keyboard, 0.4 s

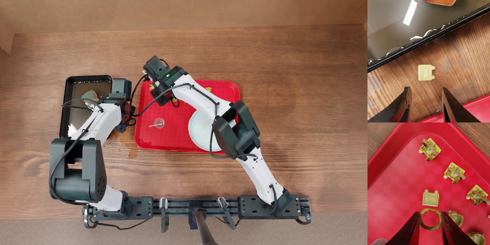R -90 868 393, -19 95 24, 78 0 63, 24. L -247 873 299, -24 96 18, 41 -7 91, 34. Camera 928, -1 95 31, 100 1 0

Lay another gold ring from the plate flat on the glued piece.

R> a3 f21 w4 x11 L> a6 f25 w5 k1 j3
